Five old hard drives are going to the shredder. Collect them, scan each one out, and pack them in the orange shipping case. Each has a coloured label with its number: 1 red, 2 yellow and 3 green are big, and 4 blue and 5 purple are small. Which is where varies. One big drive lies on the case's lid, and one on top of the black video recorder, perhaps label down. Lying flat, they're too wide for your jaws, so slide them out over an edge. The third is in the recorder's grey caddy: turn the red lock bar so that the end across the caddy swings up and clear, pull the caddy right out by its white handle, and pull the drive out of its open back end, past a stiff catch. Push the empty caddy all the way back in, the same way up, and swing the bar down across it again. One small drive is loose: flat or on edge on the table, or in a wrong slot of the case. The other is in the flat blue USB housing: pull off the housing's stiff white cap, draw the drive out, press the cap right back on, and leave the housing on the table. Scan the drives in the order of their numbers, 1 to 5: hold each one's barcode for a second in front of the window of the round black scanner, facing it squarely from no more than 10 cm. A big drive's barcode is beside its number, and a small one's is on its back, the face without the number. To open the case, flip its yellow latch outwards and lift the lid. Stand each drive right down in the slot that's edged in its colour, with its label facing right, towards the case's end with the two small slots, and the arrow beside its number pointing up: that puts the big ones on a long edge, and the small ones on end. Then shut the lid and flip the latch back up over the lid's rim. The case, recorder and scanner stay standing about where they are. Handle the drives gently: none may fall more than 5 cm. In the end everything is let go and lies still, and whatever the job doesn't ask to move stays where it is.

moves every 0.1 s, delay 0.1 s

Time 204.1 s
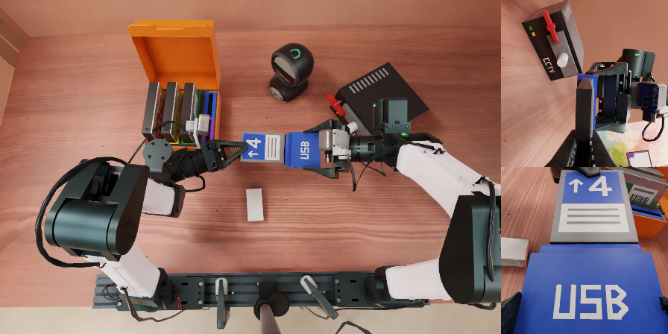C572 R531667307410541514503474597082 L495663309593503536513405473009

R503496506502499501490 L493494500503501500492
R503496507 L494494500503502500492
R503496507 L496494499504502500492
R503497507 L496493499504502500492
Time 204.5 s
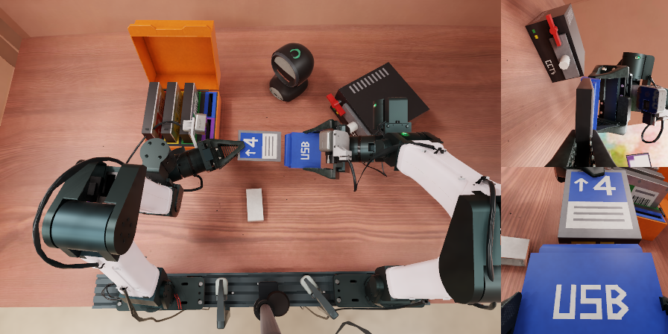C572 R531667307410541514502473596082 L495663309593503536513404474009

R503497507 L496493499504501500492
R503497507 L496493499504501500492
R503497507 L496493500504501500492
R503499506 L497493499504501500492
